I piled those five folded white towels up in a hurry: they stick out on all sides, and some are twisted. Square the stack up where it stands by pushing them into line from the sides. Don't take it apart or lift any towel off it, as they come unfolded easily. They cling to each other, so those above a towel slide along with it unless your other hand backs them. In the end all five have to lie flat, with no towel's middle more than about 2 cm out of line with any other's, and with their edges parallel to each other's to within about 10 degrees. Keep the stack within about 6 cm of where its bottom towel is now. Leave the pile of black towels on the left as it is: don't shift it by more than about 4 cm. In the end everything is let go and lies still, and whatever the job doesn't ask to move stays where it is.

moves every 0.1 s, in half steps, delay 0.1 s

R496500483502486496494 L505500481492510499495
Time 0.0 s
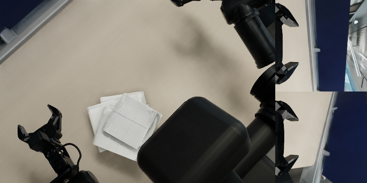C581 R531753389425557533541501591107e605710294 L413750276443524579581500559107e498717168

R493500467504470489494 L511502463483518498495
R492504455506464485489 L513500443482522500490e457468419
R491504451507464486492 L519502438482522500493e459460415
R489506439505464488489 L524508431479522499490
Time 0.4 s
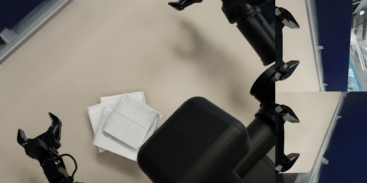C581 R529753382424561520522496597098e608708296 L416750269454533582588504548099e494713158

R490508438504466486492 L531508431480522498494
R493506459502478490495 L520506455487514500500
R493506459504478492492 L523508455487512500494
R488506445505472491494 L534510446485518497494
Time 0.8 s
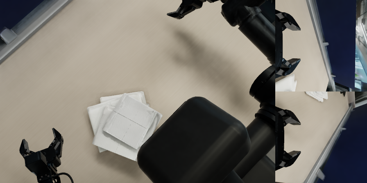C581 R527754372426567506502493600088e613705297 L421751258465543583593508535091e490706146

R490506454504478492495 L526508453487514497500
R489508452504478492493 L529510453489512499493
R487510443504472489493 L542514447486516499495
R489510449502476490495 L534514454486514499500
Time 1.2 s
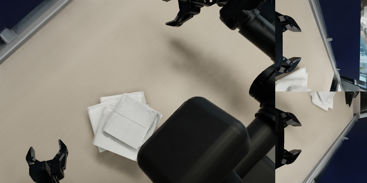C581 R525755362430571496484490598080e615703298 L427753248474551582597509524084e490699138

R488510450504478492492 L538514458486514499494
R485512440504474492493 L547516454484518500494
R487512446502476493495 L541516459486514499500
R487514446504476492493 L544518462487514497493
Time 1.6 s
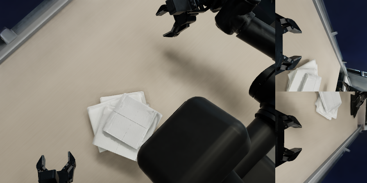C581 R522757352435575486467489594072e617701299 L435756240483559579599511513077e489691131

R483514439504472489494 L554522461486518499494
R484510449504476492495 L543518467489514499500
R483510451504476492492 L547520472487516497494
R482516440505470491493 L556524470483520498495
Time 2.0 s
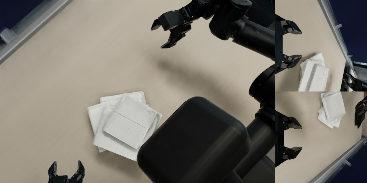C581 R519760341444580478451490587065e617700301 L444760233492566575599510502070e489685127

R482512453503476495495 L545520476487514497500
R483512454502476493493 L549522481487514497494
R481518446504470489494 L559528477483520498494
R484512459504478492495 L545518486487516497500
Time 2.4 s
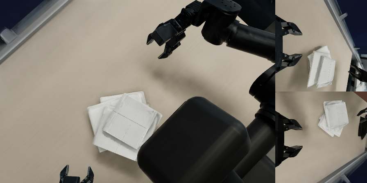C581 R516764330454583470436492576056e614700304 L453764228500573568599509489064e486681125

R483512460505478493500 L542520489489514496500
R484516456505474491500 L547526488486518499500
R484512461502478493500 L538518492489514499500
R484508471502480496500 L532514497490512498500
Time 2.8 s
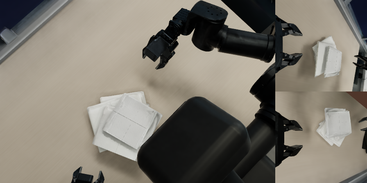C581 R514767322465587465423494564053e610701307 L462769225509579561597507478061e482680125

R488510473503480495500 L530516499490514498500
R488510473502482493500 L528514500490514498500
R489508480502486496500 L520510499492510499500
R490506485502486496500 L517508502494508499500
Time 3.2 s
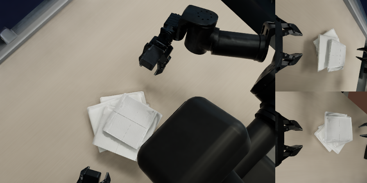C581 R512769316473589463416497553053e606703308 L467772224514583554595503469061e478680126

R493506485502486496500 L514508501494508499500
R491504486502486496500 L514508501494510499500
R493504488502488496500 L514506501494510499500
R493504488502488496500 L513506500493508498500
